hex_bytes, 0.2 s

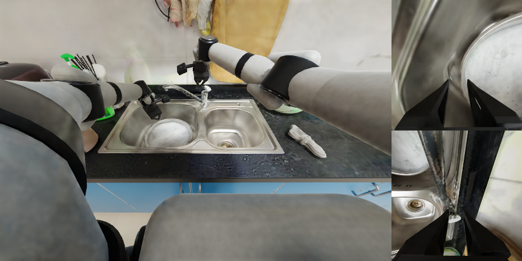R 18 295 628, -6 94 33, -11 -33 94, 29. L -234 467 570, 3 94 34, 63 25 -74, 37. Base. Camera 426, 0 72 70, 100 1 0

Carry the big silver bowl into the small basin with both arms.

8128057F07FB8087FCAB780080080080080080092A800800800
